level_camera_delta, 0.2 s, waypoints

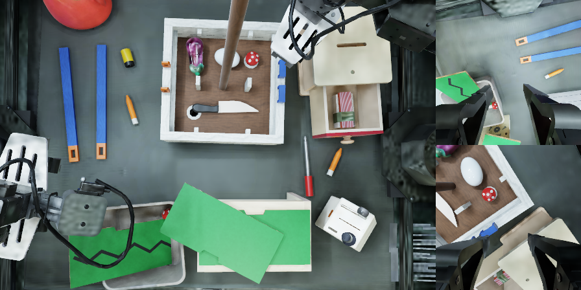R 147 528 197, -2 100 6, 59 -4 81, 48. L -240 493 -47, 0 100 0, 18 0 98, 42. Camera 701, 3 100 3, 100 -3 0

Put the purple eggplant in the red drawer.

R476496513499522507499 L500500500500500500501
